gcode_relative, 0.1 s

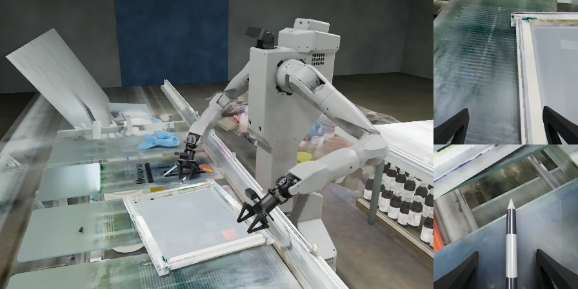R 487 -107 14, 37 60 -71, 84 -54 -1, 55. L 459 598 127, 82 6 -57, 8 -100 1, 71. Camera 977 1693 880, -33 -88 -34, -94 35 0

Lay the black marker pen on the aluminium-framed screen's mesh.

T1 G91 G1 X0.0 Y-0.1 Z0.3 A0.0 B0.0 C0.0 S10.9
T2 G91 G1 X0.0 Y0.0 Z0.0 A0.0 B0.0 C0.0 S72.4
